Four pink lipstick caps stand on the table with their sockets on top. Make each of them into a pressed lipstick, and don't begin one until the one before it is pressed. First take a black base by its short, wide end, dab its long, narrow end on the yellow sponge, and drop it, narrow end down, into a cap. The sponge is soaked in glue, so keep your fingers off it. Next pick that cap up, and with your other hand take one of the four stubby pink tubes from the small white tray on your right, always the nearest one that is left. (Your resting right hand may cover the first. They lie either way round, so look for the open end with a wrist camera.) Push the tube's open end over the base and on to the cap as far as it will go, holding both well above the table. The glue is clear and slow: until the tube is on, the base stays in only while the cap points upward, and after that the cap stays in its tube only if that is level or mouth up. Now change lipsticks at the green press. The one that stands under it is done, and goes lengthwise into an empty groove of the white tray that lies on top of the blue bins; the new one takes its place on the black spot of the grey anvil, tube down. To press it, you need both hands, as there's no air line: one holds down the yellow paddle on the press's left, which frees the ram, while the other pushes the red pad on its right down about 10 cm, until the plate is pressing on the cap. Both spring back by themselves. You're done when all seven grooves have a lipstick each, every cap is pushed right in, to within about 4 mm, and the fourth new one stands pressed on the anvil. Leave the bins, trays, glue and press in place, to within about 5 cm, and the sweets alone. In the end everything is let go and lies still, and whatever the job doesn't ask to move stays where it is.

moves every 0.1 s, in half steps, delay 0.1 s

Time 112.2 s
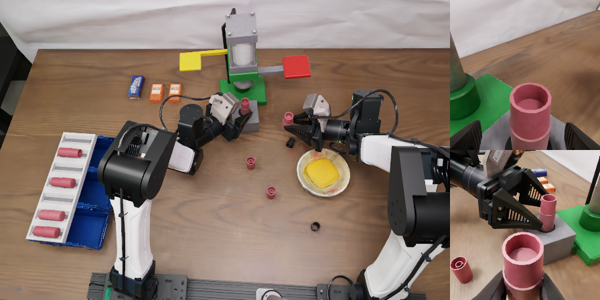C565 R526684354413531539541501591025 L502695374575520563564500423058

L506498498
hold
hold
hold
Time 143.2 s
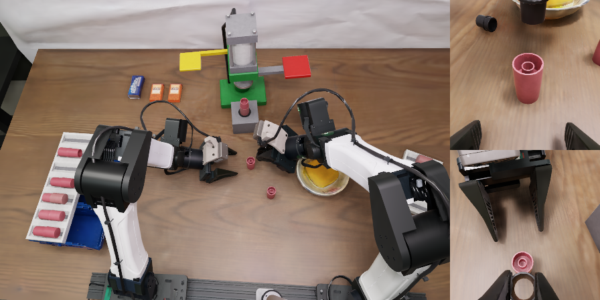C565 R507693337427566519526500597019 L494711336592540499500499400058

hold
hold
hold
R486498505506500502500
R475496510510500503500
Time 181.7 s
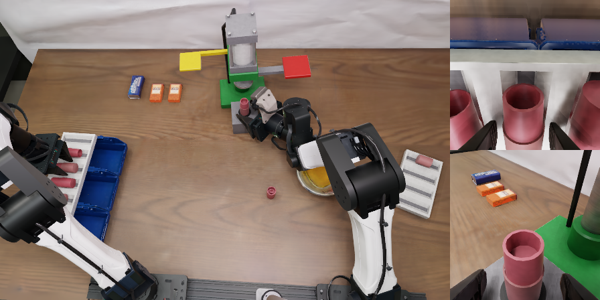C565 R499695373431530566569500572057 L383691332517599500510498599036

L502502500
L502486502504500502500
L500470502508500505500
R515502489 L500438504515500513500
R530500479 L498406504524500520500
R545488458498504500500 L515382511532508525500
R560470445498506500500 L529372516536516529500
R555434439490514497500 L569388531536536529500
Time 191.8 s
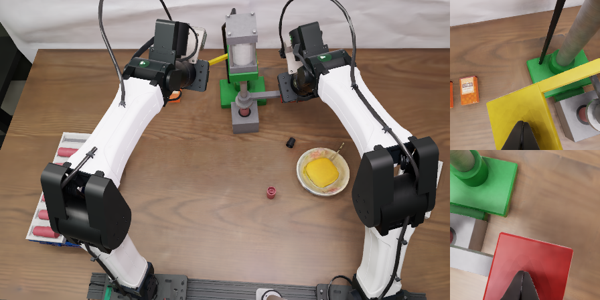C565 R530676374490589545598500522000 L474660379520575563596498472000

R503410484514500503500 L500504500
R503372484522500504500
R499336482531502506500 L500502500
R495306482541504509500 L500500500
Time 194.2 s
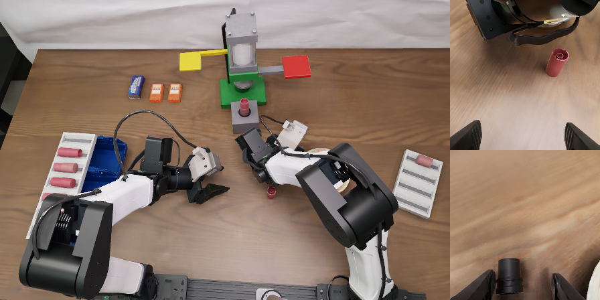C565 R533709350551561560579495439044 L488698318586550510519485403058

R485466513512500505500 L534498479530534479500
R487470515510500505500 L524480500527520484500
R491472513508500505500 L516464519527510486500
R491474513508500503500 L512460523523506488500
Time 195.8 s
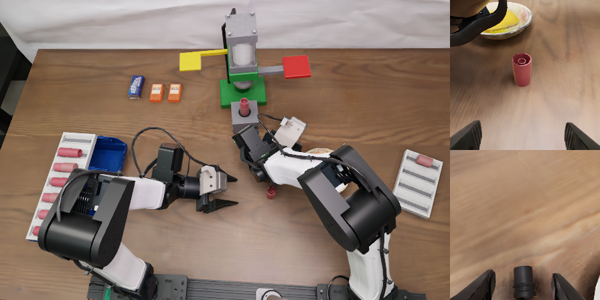C565 R531704352550558564579500438044 L494701312592539499499498400058

hold
R498514500502498502500
R496524502504498504500
R500540496
R509558481492498495500
R514572473483498491500
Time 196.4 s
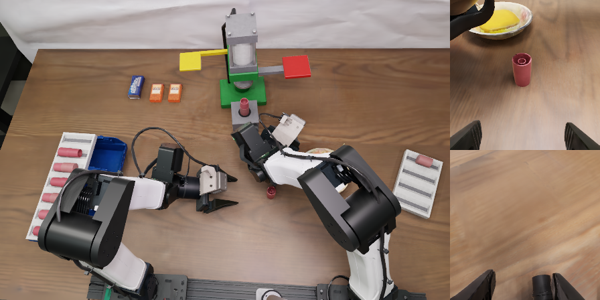C565 R529702356547556569579509439044 L494701312592539499499498400058

R519580466479498488500
R518568468481498489500
R516558473483498491500
R512550475485498491500
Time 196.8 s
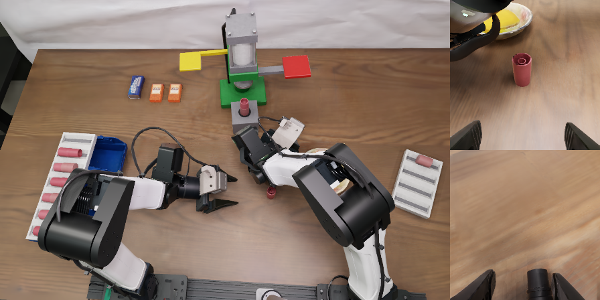C565 R530706355548556567579506439044 L494701312592539499499498400058

R512548475485498491500
R512548475485498493500
R512546477487498493500
R510540479487498493500
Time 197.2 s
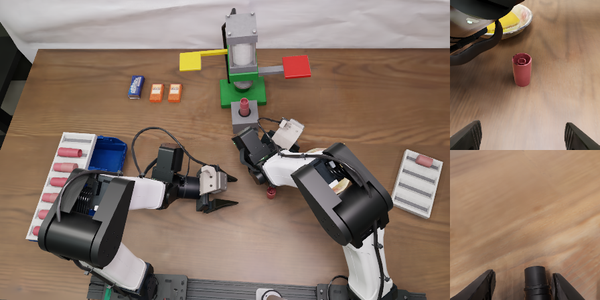C565 R530709354549557566579504439044 L494701312592539499499498400058

R505524488492498497500
R502508496
R500502496
R500504496
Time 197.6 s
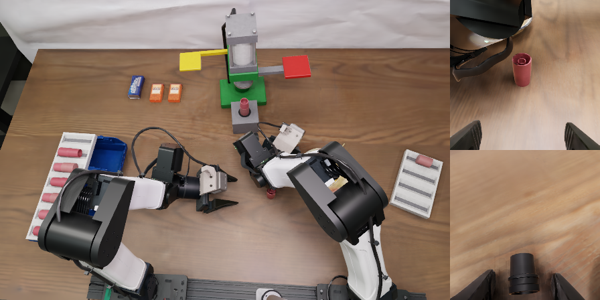C565 R531712352550558564579500439044 L494701312592539499499498400058

R500502498
R500502498
R500502498
R500502498
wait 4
R500502498500500500468
R502502498500500500468
R498500500500500502485
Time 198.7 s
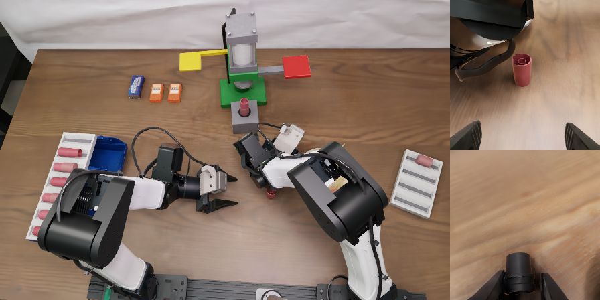C565 R532712351551558564579499439023 L494701312592539499499498400058

R496500502500498502494
R496500502500498502494
R496500502500498502494
R496500502500500502504
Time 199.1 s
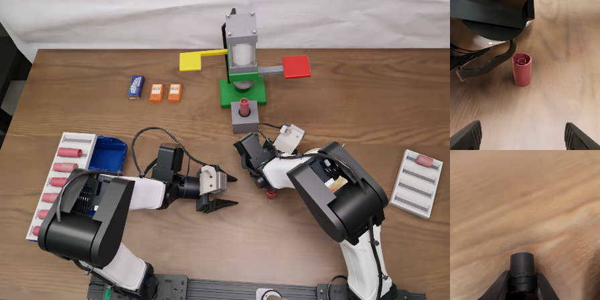C565 R532712351551558564579498439019 L494701312592539499499498400058

hold
R496500502
R496500502
R493480507504500506500
R491460511509498507500
R491438511509498507500
R495418510508500505500
R501424510510504501500
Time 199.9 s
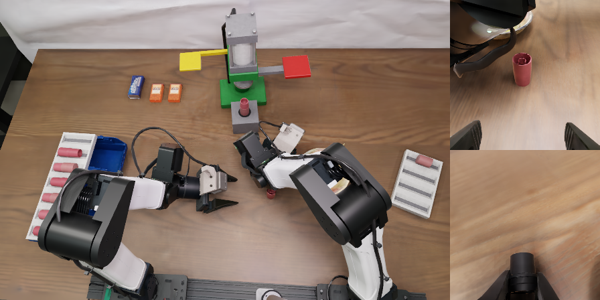C565 R531711351547561564580501441019 L494701312592539499499498400058

R501436516514504501500
R501450518516506499500
R503452518516506497500
R503452518516506497500
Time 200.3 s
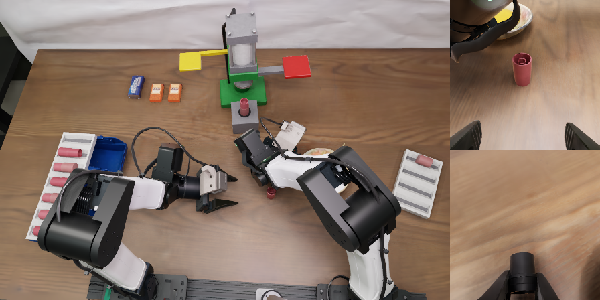C565 R530708350546562563581501441019 L494701312592539499499498400058

R503452518516506497500
R503454518514506497500
R503462516512506497500
R505478508508504497500
R504492502
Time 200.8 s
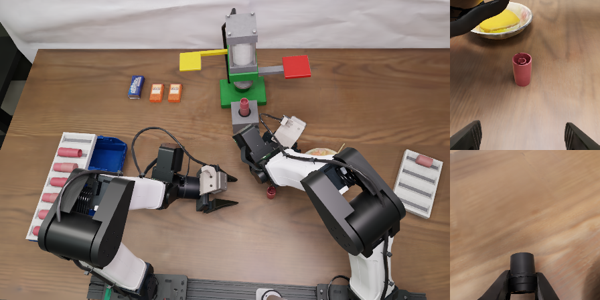C565 R530703353547559566580504440019 L494701312592539499499498400058

hold
hold
hold
hold
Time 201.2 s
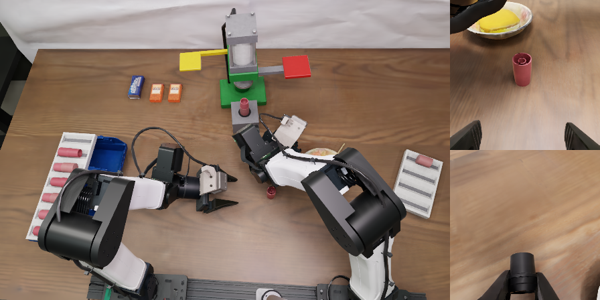C565 R531702353548557566579504439019 L494701312592539499499498400058

R505500494493500507500 L510510501
R513498489487500511500 L522518502
R522490478472500526500 L550544502
R529488468459500541500 L572568496490498503500
R535486463448500556500 L559568489482496505500
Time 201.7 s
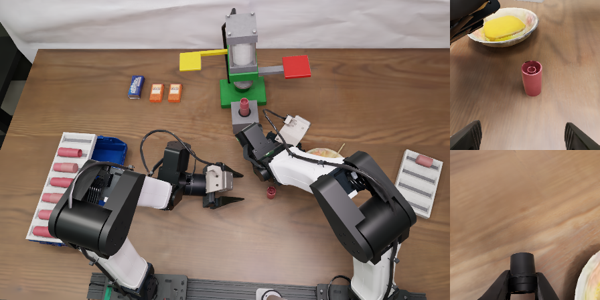C565 R534700349547566559579499439019 L500703315593537500497507400058

R527486460443500567500 L537556489479492508500
R518492454440498571500 L516528501486492505500
R514496451436494573500 L508516501490494503500
R508504449436492575500 L504510500494496502500
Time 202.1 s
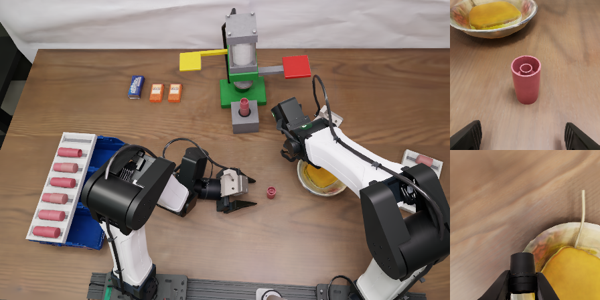C565 R544696340529591531575499434019 L506710314592539499499501400058

R506508449438490575500 L504508496
R496526456445490567500 L504508496
R491550463450490556500 L504508496
R481570469459492539500 L502508494
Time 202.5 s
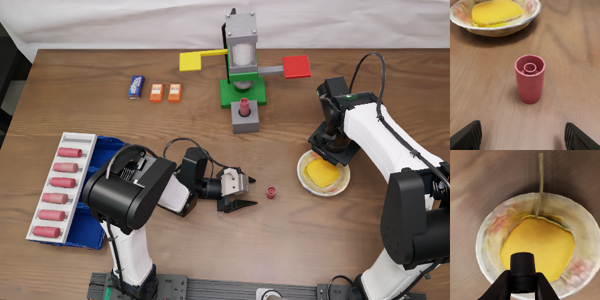C565 R551695332501600500573499432019 L506710314592540500500500400058

R480570476468494527500 L502504496
R483560483475496518500
R489554485479498514500
R493544487483498511500
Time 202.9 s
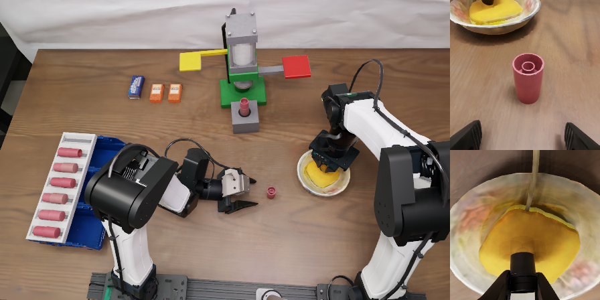C565 R550704329492598485575496434019 L506711314592540500500499400058

R495536488485500509500
R495530490487500509500
R495530488489500509500
R494514495495500510500
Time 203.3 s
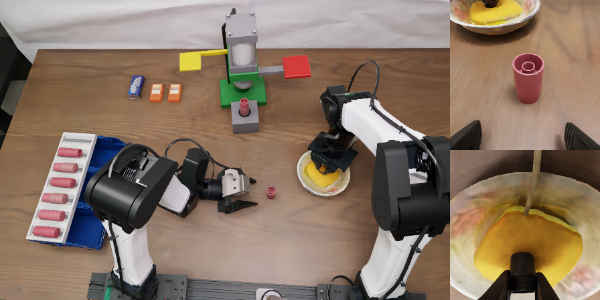C565 R550705329492598482576495435019 L506711314592540500500499400058

R494500500501500510500
R480470502505500514500
R466438505511500515500
R422428484496500522500
R383432467478500528500
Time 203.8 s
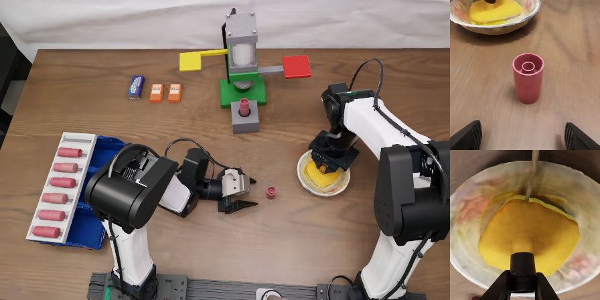C565 R548700328490598483576497435019 L506711314592540500500499400058

R349462448461500533500
R339486443449504536500
R359514449448508532500
R380528458452510530500
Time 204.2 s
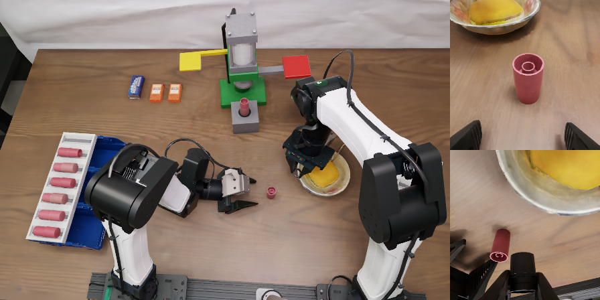C565 R528691320481592467579495439019 L506711314592540500500499400058

R422522474466512523500
R449514486477510516500
R471512492483508511500
R479512494487506509500
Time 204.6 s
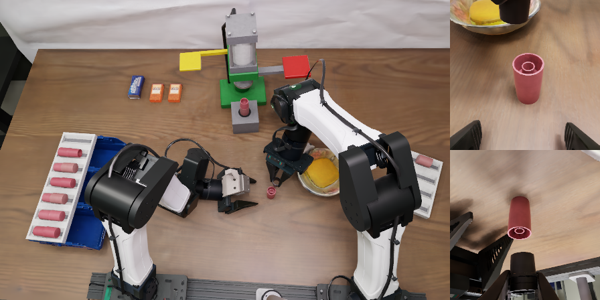C565 R517692317473586456578493438019 L507711314592540500500499400058

R483516493487504507500
R485516493487504507500
R485518493487504507500
R485516493487504507500
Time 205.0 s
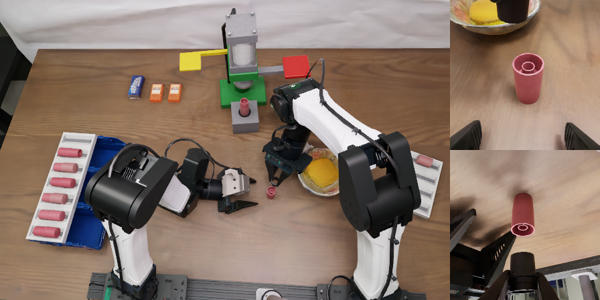C565 R516692317472585455578493437019 L506711314592540500500499400058

R489514493490504505500
R494506496494502504500
R496500498
hold
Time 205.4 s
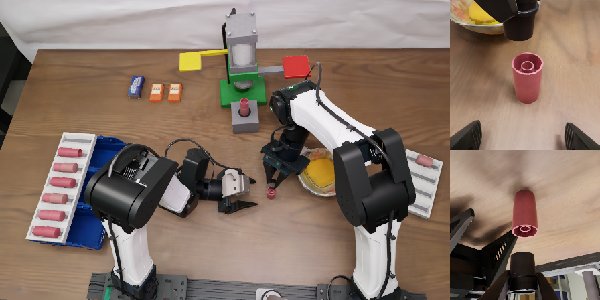C565 R515694316469582452577492436019 L506711314592540500500499400058

hold
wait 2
R500502502506500502500
R500502502512500505500
R500508500512500503500
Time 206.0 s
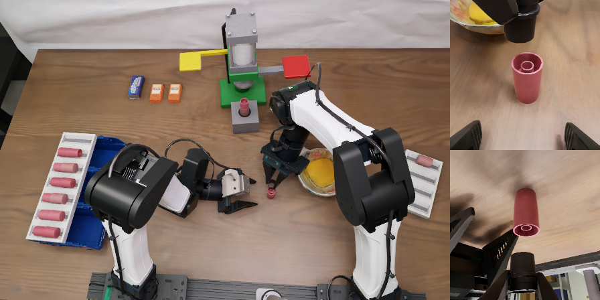C565 R514694316468582452577493436019 L506711314592540500500499400058

R503508492506500502500
R503502492
R503502492502500502500
R502498494
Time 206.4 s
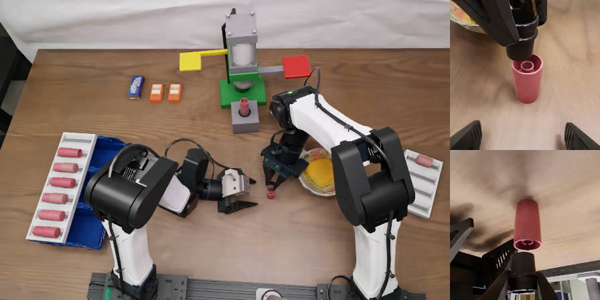C565 R514697316468582453577494436019 L506711314592540500500499400058

R502496496
R502498498
R502498498
R502498496
R502496496
R502494498
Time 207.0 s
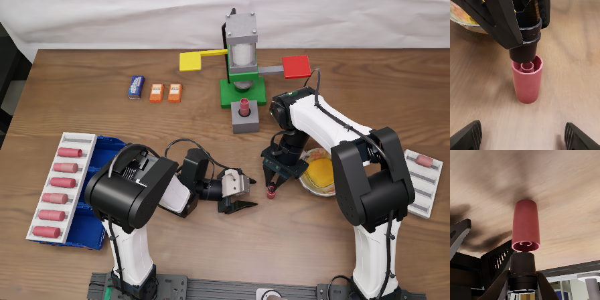C565 R515698315468582453577493436019 L506711314592540500500499400058

R500492500
R500490500
R500492502
R500494502
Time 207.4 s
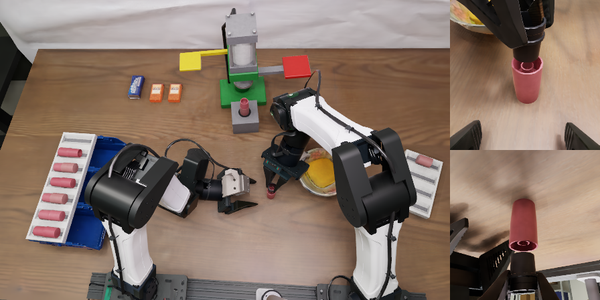C565 R515698315467582453577494436019 L506711314592540500500499400058

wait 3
R502508498498500498500
R502516496494500496500
R504526494492500497500
R503534492488500495500
R505536490488500495500
R505538490485500493500
R505534490488500495500
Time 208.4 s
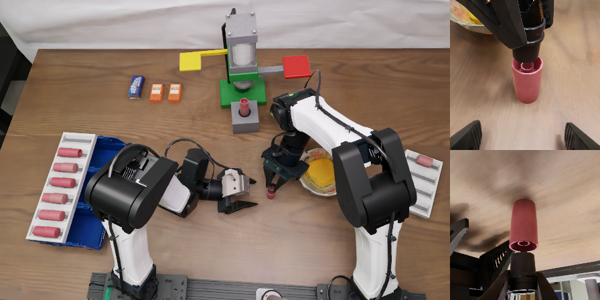C565 R515698315468582453577494436019 L506711314592540500500499400058

R504530494490500495500
R504526494492500497500
R504526494492500497500
R504526494490500495500
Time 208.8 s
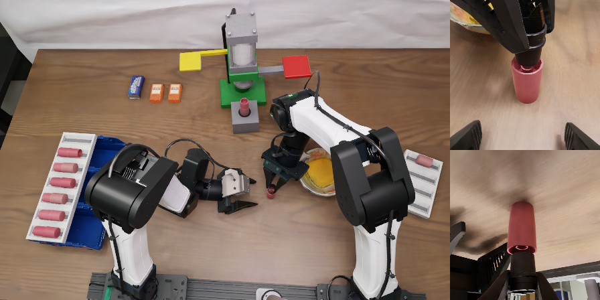C565 R515699315468582452577493436019 L506711314592540500500499400058

R504522494492500497500
R502514498
hold
hold
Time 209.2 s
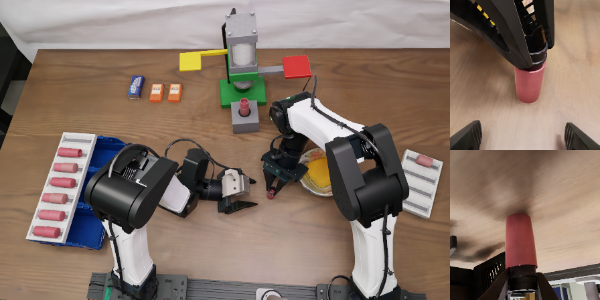C565 R515702314469580449576490436019 L506711314592540500500499400058

hold
R500500500500500498527
R500500500500500498527
R502500500500500498515
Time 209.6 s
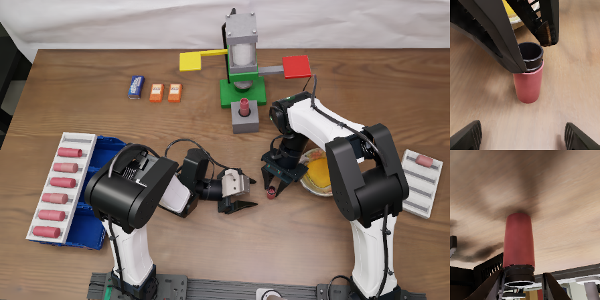C565 R515702314469580449576490436037 L506711314592540500500499400058

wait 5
R498486504504498502500
R497470508510500503500
R499444516515500507500
R504418524521500506500
R543414535522514504500
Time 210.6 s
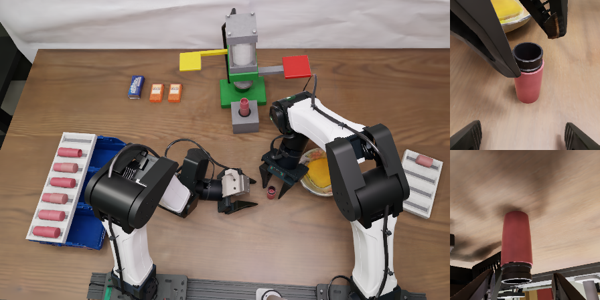C565 R515701314469580449577489437045 L506711314592540500500499400058

R580426544524528500500
R630454542520548494500
R655478528513558489500
R664490523509560485490
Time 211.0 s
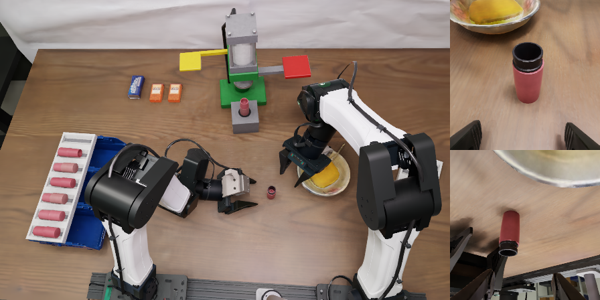C565 R529692319462584461564494423045 L506711314592540500500499400058

R665492525509560485490
R663492529511560485494
R663492529511560483500
R663492529511560481500
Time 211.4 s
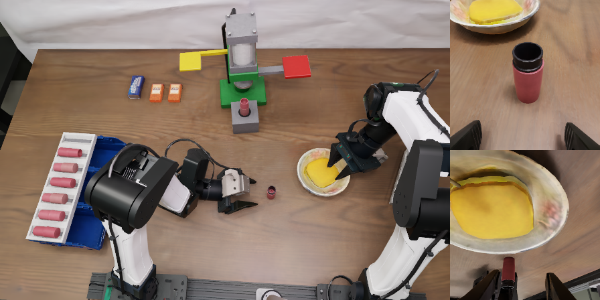C565 R557694323457587477532491406035 L506711314592540500500499400058

R665490531511562481500
R670490538511562481500
R672496540507564481500
R671504536505564484500
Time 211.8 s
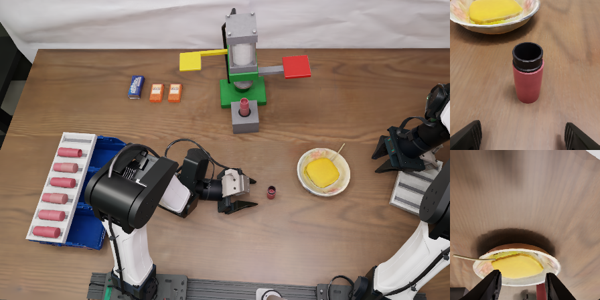C565 R583693326459591495497493400035 L506711314592540500500499400058

R671504534505564484500
R655508532505558484500
R639514529503552486500
R588528519501534490500
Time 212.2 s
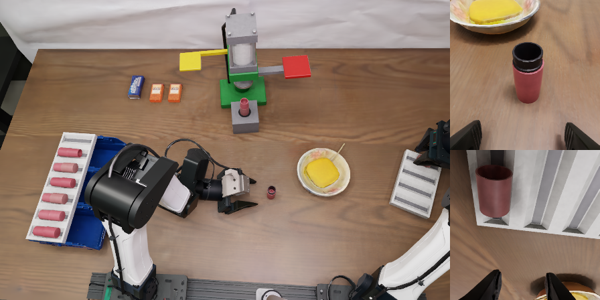C565 R609696331467594509464496407035 L506711314592540500500499400058

R551538514502520494500
R523524506502510496500
R512510501500506498500
R508504495
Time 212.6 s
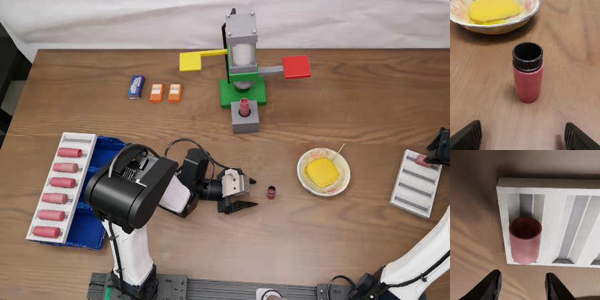C565 R617701334471595513455498411035 L506711314592540500500499400058

R508504495
R508504495
R508504495
R508504495
R506504496
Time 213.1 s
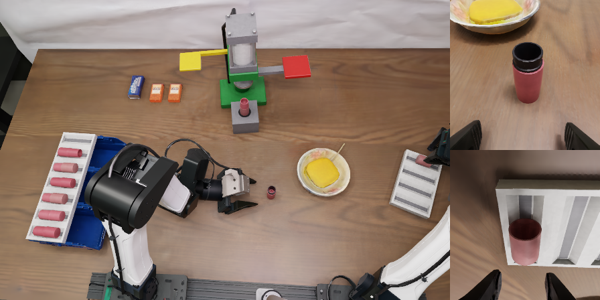C565 R617701334471595513454498411035 L506711314592540500500499400058

R504502498
hold
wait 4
R502508500 L512498501
R502514500 L526498502502502498500
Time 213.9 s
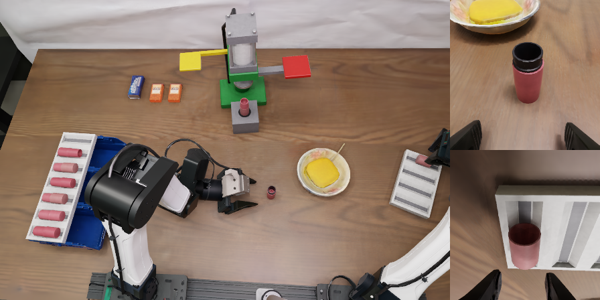C565 R618702333472595513453498412035 L507711314592540500500499400058

R502524500500498500500 L541496505502500498500
R500528498 L549498510502498498500
R500530498 L547498516
R498530498 L542502521500494500500
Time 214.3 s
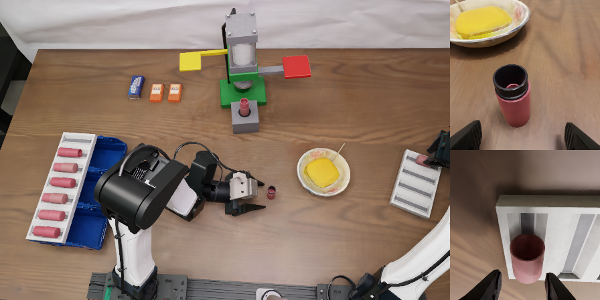C565 R619705334472595513453498412035 L513710311592538497496501400058

R498526498 L526510518496492502500
R498522496 L513516517496492502500
R498514498 L505514516496494502500
R498506498 L505512516496494502500
